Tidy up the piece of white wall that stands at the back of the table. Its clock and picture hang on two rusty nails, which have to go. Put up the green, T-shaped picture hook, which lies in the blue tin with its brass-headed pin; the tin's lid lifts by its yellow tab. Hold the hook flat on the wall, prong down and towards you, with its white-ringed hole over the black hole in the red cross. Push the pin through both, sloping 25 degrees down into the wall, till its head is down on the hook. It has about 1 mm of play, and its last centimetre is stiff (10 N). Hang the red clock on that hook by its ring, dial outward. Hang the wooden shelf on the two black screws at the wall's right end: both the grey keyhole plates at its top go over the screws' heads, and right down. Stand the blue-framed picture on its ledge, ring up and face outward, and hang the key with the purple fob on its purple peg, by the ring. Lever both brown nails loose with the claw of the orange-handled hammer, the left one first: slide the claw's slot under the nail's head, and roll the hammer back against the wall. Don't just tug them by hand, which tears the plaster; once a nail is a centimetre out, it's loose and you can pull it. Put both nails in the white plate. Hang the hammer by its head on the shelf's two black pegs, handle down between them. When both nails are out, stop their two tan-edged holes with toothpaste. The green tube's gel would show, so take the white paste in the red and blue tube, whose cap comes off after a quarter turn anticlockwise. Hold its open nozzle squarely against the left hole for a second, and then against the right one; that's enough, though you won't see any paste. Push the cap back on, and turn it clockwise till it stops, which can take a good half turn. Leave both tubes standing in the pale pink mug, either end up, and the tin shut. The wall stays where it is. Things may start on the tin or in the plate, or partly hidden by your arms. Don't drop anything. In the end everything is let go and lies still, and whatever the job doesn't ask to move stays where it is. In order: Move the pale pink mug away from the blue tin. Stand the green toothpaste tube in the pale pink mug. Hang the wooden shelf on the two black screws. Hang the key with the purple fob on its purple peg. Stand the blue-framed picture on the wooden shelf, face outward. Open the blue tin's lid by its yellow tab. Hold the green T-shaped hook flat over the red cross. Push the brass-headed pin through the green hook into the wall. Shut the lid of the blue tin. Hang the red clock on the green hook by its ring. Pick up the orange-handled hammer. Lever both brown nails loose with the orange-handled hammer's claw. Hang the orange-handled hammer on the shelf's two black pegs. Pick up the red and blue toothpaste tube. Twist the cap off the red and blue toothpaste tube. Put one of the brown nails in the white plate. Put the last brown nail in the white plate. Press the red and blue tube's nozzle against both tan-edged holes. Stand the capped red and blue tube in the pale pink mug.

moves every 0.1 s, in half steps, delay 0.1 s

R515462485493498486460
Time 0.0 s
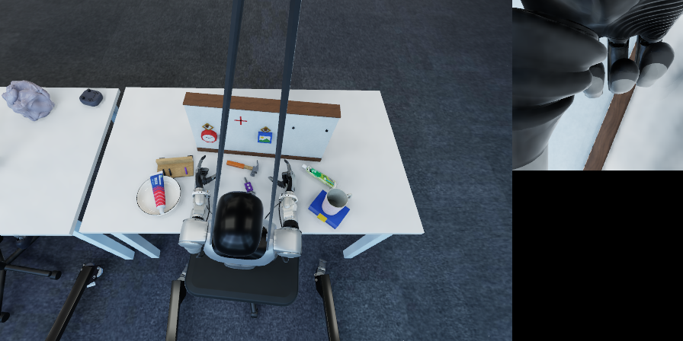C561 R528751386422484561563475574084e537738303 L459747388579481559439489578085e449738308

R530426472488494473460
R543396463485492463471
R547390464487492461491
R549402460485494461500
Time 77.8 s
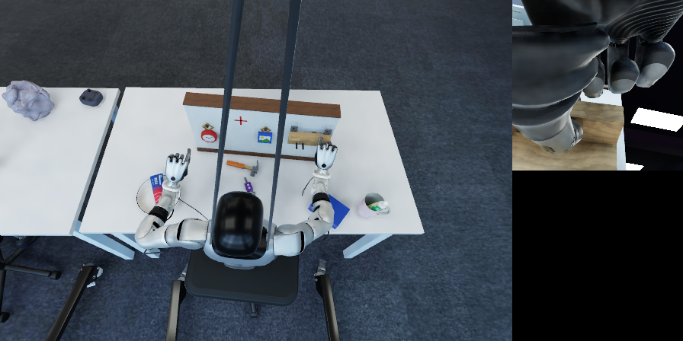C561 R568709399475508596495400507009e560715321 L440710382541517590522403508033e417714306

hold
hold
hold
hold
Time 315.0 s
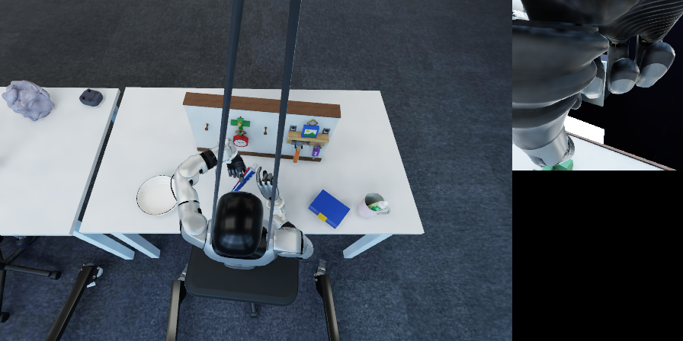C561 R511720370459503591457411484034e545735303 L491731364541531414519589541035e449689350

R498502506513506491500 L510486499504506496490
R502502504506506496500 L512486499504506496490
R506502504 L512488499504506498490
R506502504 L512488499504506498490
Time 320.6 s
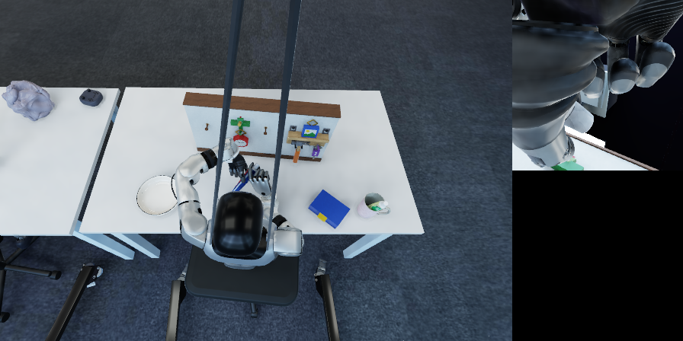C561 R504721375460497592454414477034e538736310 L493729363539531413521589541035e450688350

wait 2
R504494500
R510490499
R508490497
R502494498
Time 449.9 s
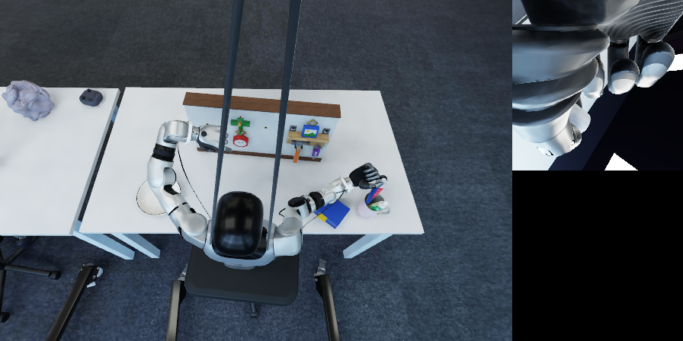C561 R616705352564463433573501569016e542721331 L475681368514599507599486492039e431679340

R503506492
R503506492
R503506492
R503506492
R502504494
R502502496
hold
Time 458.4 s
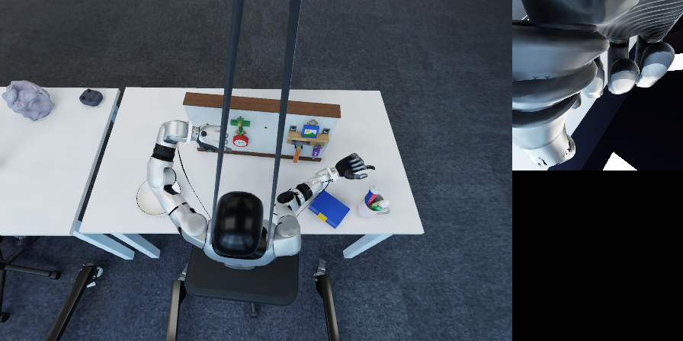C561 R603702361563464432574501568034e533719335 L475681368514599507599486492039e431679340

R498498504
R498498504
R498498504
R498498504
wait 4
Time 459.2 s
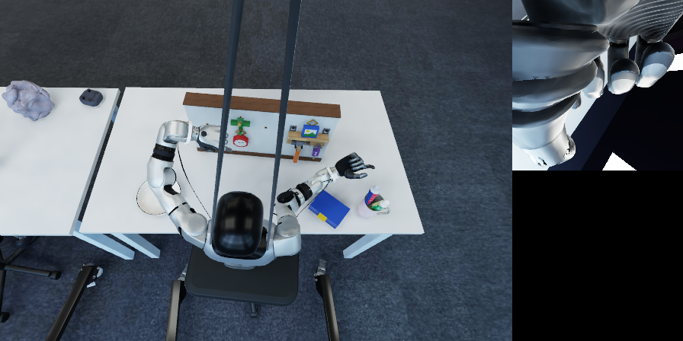C561 R603702361564464432573502568034e533719335 L475681368514599507599486492039e431679340

hold
hold
hold
hold
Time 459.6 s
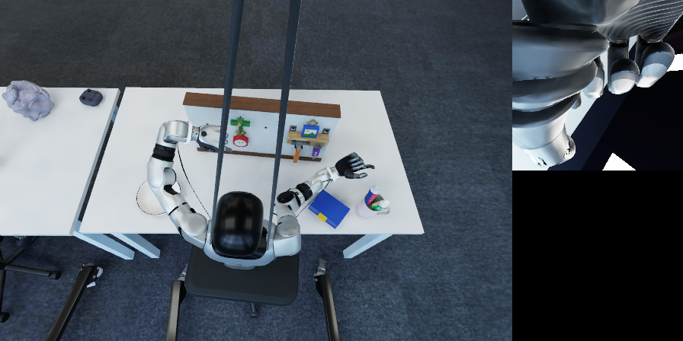C561 R603702361564464432573502568034e533719335 L475681368514599507599486492039e431679340

done
